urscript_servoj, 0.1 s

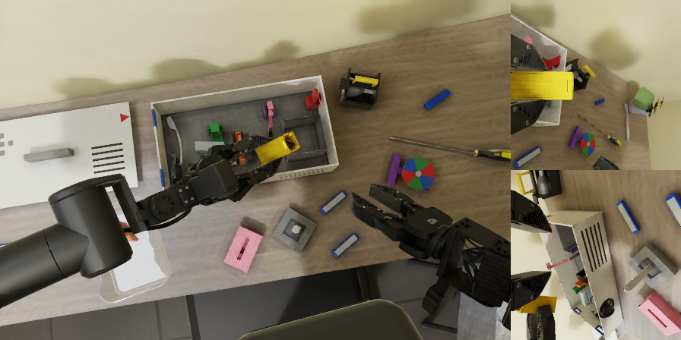R joints 106 -69 -53 -154 95 1 17, 256 -171 192, 61 49 -62, -21 86 47, 49. L joints 115 117 86 -133 49 18 3, 361 -18 207, 35 -81 -48, -94 -29 -19, 33. Camera 202 34 990, 16 -3 -99, -16 -99 0
servoj([1.8480, -1.1975, -0.9330, -2.6868, 1.6569, 0.0174, 0.2917]) # right
rq_move(140) # right
servoj([1.9992, 2.0397, 1.4924, -2.3201, 0.8527, 0.3151, 0.0473]) # left
rq_move(178) # left

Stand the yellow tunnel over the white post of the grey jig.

servoj([1.8070, -1.2586, -0.9400, -2.6634, 1.6072, 0.0660, 0.2258]) # right
rq_move(141) # right
servoj([1.9999, 2.0389, 1.4924, -2.3201, 0.8527, 0.3142, 0.0473]) # left
rq_move(255) # left
